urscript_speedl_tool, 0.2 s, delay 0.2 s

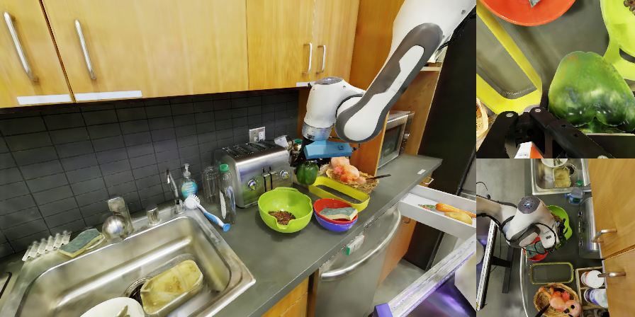R 243 319 675, -1 95 32, -100 0 -4, 78. Camera 630, -2 35 94, 100 6 0

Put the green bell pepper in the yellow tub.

speedl(in_tool([-0.048, -0.131, 0.017, 0.16, 0.03, 0.45]), a=5)
rq_move(141)
